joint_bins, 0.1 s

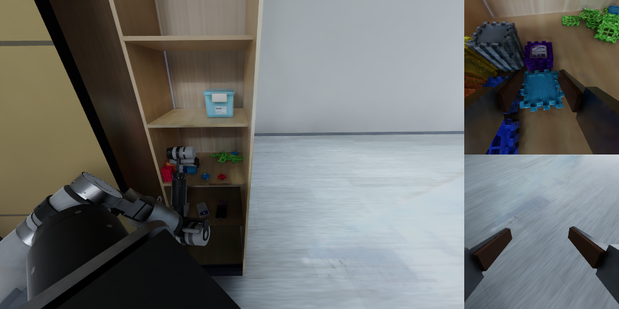R joints 111 -76 -85 -78 17 52 -8, 703 -487 -210, 75 -1 -66, -2 -100 0, 74. L joints -118 -90 64 -121 16 97 4, 589 773 55, 60 43 -68, 56 -82 -2, 43. Torso joints 494. Base. Head 40 29. Camera 113 35 584, 67 57 -48, 64 -77 -1

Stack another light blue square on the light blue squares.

128 128 128 128 128 128 128 255 129 128 128 128 128 127 128 101 128 128 128 128 128 128
